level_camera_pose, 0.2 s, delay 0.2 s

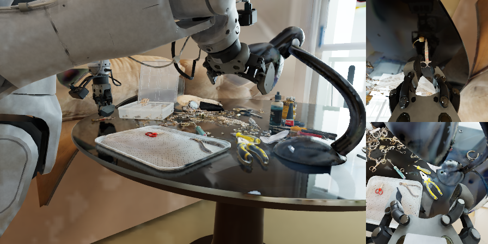R 129 37 551, 45 59 67, 82 2 -57, 121. L -301 175 945, 3 100 3, -78 0 62, 19. Camera 198, 0 21 98, 100 -1 0
R532509388545559567582502443121 L425544486503600503422500562019

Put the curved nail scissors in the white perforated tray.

L425546487503600504421500562017
